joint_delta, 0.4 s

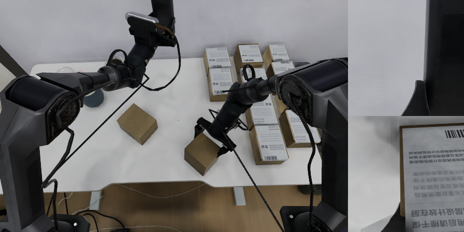R joints 19 131 -64 41 50 34, 247 -93 81, -37 40 -84, -73 -68 0, 80. L joints -24 129 -82 -1 -48 2, 567 33 343, 90 -43 7, -43 -90 0, 62. Camera -1 3 770, 48 1 -88, -3 -100 -3

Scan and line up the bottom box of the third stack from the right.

R513434527466485501481 L500500500500500500483
